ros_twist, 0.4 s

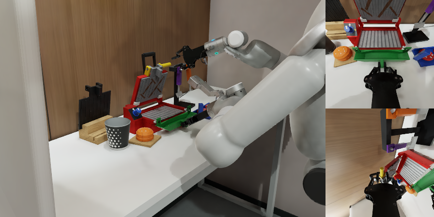R 622 -62 241, 88 26 -39, -41 0 -91, 26. L 505 27 33, 83 -1 -56, -1 -100 1, 12. Camera -152 909 467, 62 -71 -32, -75 -66 0

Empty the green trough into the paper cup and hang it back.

right_twist: {linear: {x: 0.000, y: 0.000, z: 0.000}, angular: {x: 0.00, y: 0.00, z: 0.00}}
right_gripper: {position: 0.026}
left_twist: {linear: {x: 0.000, y: 0.001, z: 0.000}, angular: {x: 0.00, y: 0.00, z: 0.00}}
left_gripper: {position: 0.000}
